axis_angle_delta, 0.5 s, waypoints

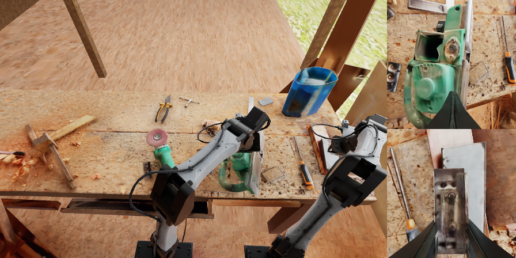R 404 -505 107, 34 0 -94, -22 -97 -8, 31. L 344 -101 215, 42 -29 -86, -13 -96 26, 0. Camera -109 74 879, 62 4 -78, 4 -100 -1

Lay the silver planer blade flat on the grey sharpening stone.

right position: -0.1 -2.0 -1.0; rotation: -0.85 0.26 0.46 4.2; gripper: 2.7
left position: 0.0 0.0 0.1; rotation: -0.68 -0.73 0.02 0.2
